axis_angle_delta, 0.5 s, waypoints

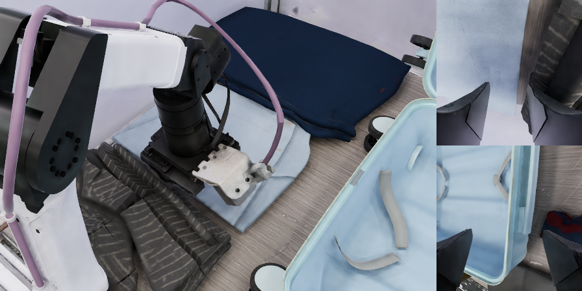R 306 -276 170, 65 47 -60, 13 -84 -52, 88. L 284 415 50, 14 1 -99, -99 1 -14, 46. Camera -115 -12 698, 52 46 -72, 65 -76 -1

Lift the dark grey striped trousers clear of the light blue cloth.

right position: 0.0 0.0 0.0
left position: -0.5 -0.2 -3.2; rotation: -0.50 0.67 0.55 1.4; gripper: 0.0
